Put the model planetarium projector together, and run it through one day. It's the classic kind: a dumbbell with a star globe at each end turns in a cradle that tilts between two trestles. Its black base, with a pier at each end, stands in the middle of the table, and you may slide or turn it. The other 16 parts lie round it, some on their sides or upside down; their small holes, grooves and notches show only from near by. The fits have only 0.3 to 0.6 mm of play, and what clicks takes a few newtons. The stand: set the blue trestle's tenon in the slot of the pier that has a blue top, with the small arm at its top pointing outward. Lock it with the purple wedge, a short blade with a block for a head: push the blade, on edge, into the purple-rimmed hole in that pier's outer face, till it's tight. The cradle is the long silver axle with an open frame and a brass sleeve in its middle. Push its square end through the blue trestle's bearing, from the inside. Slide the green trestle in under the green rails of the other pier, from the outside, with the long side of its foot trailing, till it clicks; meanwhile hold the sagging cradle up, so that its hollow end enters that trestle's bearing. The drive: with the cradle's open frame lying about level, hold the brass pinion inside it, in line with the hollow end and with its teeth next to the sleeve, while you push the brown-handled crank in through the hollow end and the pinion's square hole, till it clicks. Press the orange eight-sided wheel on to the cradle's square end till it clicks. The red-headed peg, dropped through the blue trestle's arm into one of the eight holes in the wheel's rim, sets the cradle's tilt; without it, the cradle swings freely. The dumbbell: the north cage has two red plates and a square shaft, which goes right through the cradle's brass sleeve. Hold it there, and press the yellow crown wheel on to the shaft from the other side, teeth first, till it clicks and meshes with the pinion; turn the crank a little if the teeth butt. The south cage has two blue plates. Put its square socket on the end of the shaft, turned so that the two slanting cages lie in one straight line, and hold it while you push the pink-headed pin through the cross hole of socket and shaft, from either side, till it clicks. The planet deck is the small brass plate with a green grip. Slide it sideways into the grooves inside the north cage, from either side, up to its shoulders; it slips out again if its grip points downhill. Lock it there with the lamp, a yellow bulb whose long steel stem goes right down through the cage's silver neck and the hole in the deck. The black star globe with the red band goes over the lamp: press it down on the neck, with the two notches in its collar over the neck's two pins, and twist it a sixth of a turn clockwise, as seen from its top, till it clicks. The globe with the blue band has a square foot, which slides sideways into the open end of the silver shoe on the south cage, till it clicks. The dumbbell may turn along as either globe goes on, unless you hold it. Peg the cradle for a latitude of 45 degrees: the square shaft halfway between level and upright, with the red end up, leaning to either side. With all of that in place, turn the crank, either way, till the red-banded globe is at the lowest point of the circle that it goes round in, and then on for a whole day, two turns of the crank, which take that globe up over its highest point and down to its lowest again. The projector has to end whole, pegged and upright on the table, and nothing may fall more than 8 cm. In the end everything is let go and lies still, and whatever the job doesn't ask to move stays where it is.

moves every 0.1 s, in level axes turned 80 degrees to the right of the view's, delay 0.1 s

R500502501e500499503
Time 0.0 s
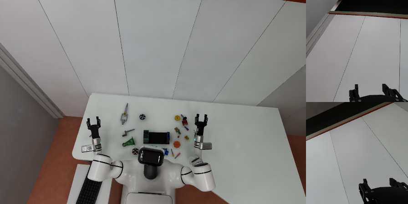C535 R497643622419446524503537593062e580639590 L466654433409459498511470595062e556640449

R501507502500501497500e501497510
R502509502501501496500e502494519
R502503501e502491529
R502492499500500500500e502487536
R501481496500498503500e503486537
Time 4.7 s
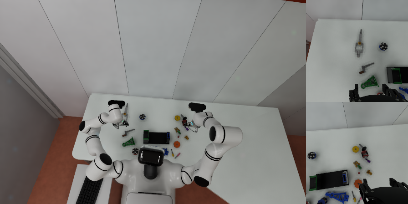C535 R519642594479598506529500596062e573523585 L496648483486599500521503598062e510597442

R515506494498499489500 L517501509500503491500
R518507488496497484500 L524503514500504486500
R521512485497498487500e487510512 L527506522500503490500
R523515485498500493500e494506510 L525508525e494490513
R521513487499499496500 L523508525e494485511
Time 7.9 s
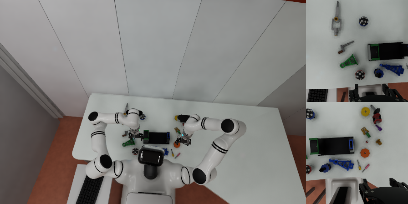C535 R539658578504600499523500597062e563539607 L517657504500600500525500597062e506588455

R489497506501503504500e501551547
R486496507502504505500e501559549
R484496508502504506500e501567550
R481495510502505507500e501576550
R479494511502506508500e501585550
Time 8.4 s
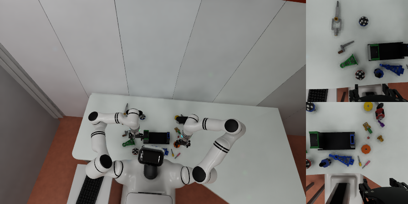C535 R542659576508600499519499598062e561546612 L517657504500600500525500597062e506588455

R476493512502507509500e502593549
R473492513502509510500e502602547
R471492514501510511500e502610544
R468491515501512512500e503610540
R465490516501513513500e506603537
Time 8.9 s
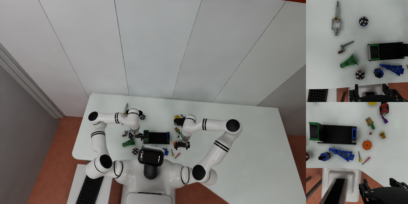C535 R546660575512599501513498599062e559555616 L517657504500600500525500597062e506588455

R463490517501515513500e508595534
R462489518500516514500e510587532
R461489519500518514500e512578529
R460489520500519514500e513570527
R473493518500516510500e511558520
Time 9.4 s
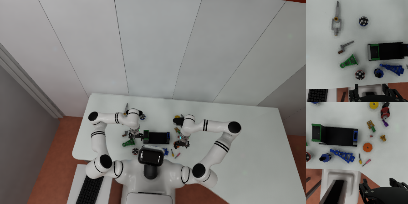C535 R543659575508600501512498599062e558566621 L517657504500600500525500597062e506588455

R475494517500516509500
R480495516501514508500
R479494514501511508500e508516507
R478493514501510508500e507516507
R479494513501511507500
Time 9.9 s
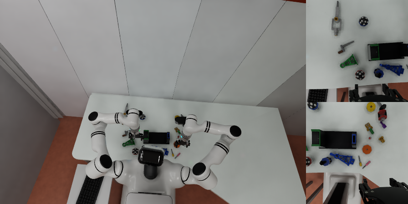C535 R542659576507600500516499599062e559576624 L517657504500600500525500597062e506588455

R478494513501512508500
R478494513501511508500
R484494508501507506500
R488494503500505504500
R492496501499503503500
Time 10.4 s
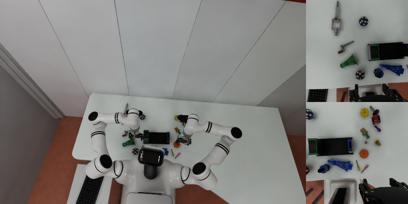C535 R538657579502600501524499597062e560578625 L517657504500600500525500597062e506588455

R495498501
R497499501
R498499500
hold
hold
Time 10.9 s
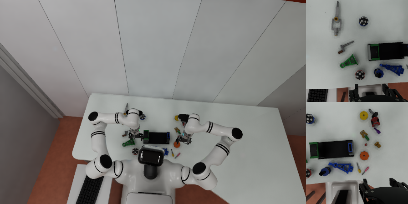C535 R537657579500600500525500597062e561578625 L517657504500600500525500597062e506588455

hold
hold
L500504503501508500481
L500507506501516500481
L501510508501517499489
L501511509501516499500
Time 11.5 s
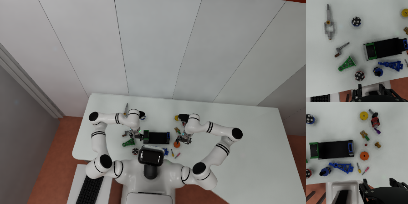C535 R537657579500600500525500597062e561578625 L517659506501600501543499590044e506589456

L502513509501516500500
L502514510502517500500
L502514512502517499500
L502515512501517499500
L502516512501517500500
